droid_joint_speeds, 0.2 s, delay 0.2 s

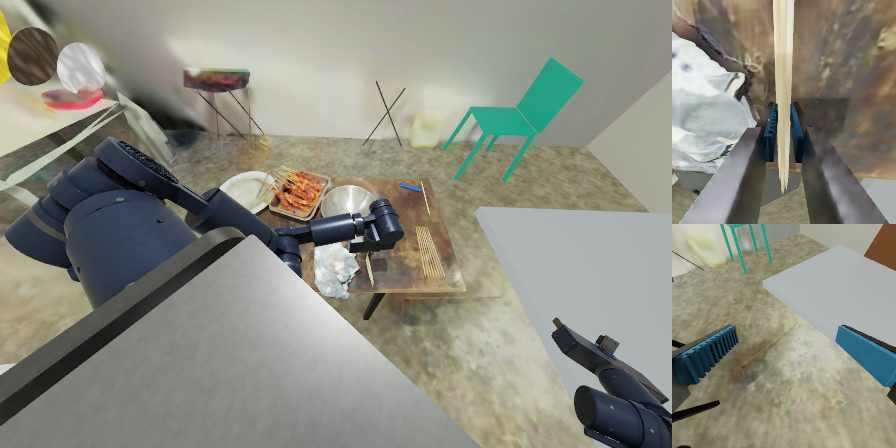R joints 112 -91 72 77 -10 -51 -158, 647 -398 136, 76 2 -65, 2 -100 -1, 92. L joints -108 -109 123 -68 5 94 -85, 495 208 37, 0 0 -100, 74 -67 0, 12. Torso joints 529. Base. Head 41 56. Camera 133 54 809, 42 37 -83, 66 -75 0

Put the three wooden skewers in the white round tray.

[0.00, 0.00, 0.00, 0.00, 0.00, 0.00, 0.00, 0.00, 0.00, 0.00, 0.10, -0.05, -0.03, 0.06, 0.18, 0.92, 0.000, 0.000, 0.000, 0.00, 0.00, 0.00]
